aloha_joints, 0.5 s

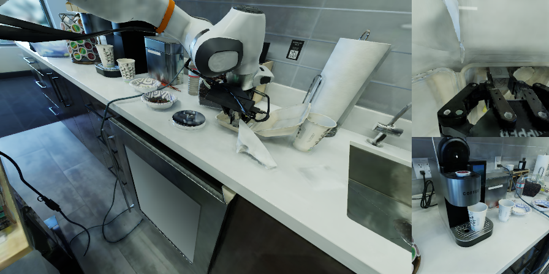R joints -49 60 23 -59 -11 130 -37, 703 -454 27, 30 2 -95, -6 100 1, 30. Camera 207 -676 326, 66 47 -58, 63 -77 10
[-0.851, 1.049, 0.400, -1.034, -0.189, 2.270, -0.642, 0.34]

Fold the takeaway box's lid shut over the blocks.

[-0.855, 1.065, 0.405, -1.006, -0.183, 2.272, -0.675, 0.47]
